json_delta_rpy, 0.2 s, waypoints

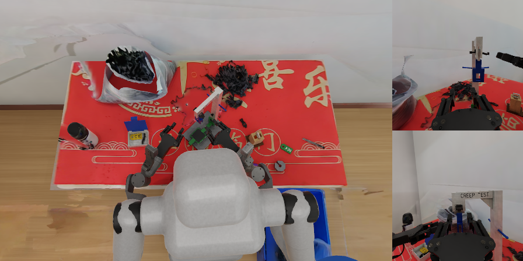R 315 -28 308, 70 62 35, 66 -75 0, 33. L 335 103 243, 77 -61 21, -63 -77 6, 34. Camera 0 44 1200, 32 -1 -95, -5 -100 0

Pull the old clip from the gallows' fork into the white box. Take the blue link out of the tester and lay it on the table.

{"right": {"grip": 0.44}, "left": {"position": {"x": -1.7, "y": -36.8, "z": 31.3}, "rotation": {"roll": -2.3, "pitch": -5.4, "yaw": -5.9}, "grip": 0.48}}
